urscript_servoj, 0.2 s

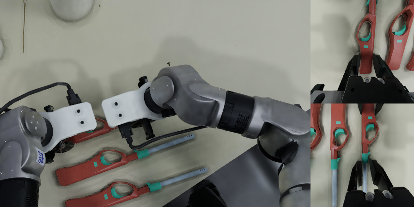R joints -58 -40 43 6 12 47 54, 313 -52 12, 14 52 -84, 97 -22 2, 14. L joints -89 30 -79 48 -16 11 -70, 348 57 14, -5 -24 -97, -97 24 -1, 29. Camera 157 -11 827, 19 -12 -97, -54 -84 0
servoj([-1.0209, -0.6920, 0.7498, 0.0979, 0.2181, 0.8152, 0.9460]) # right
rq_move(212) # right
servoj([-1.5526, 0.5201, -1.3842, 0.8302, -0.2736, 0.1874, -1.2277]) # left
rq_move(164) # left

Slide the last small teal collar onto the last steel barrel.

servoj([-1.0234, -0.6896, 0.7509, 0.1000, 0.2182, 0.8189, 0.9465]) # right
rq_move(217) # right
rq_move(202) # left
